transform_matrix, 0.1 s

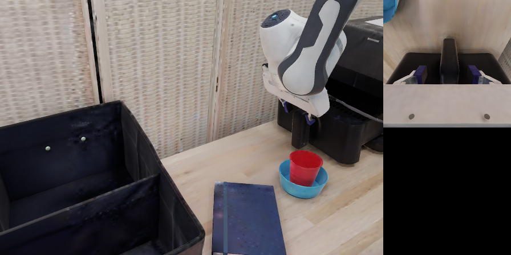R 455 -196 123, -3 -44 -90, 100 -4 -2, 69. Camera -88 508 551, 73 -47 -50, -54 -84 2
matrix: 0.033 0.999 -0.033 0.455 0.895 -0.044 -0.444 -0.196 -0.445 -0.015 -0.895 0.123; gripper: 0.069

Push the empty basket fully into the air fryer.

matrix: 0.037 0.999 -0.025 0.459 0.873 -0.045 -0.486 -0.201 -0.487 -0.004 -0.874 0.113; gripper: 0.070
